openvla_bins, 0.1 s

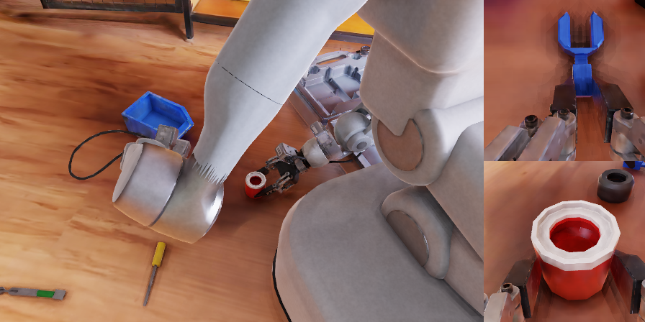R 35 71 1068, -84 49 23, -26 -73 63, 52. L -149 38 1100, 15 13 98, 96 20 -18, 14. Camera 867, 0 -66 -75

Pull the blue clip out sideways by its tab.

128 128 128 128 128 128 27 128 128 128 128 128 128 0
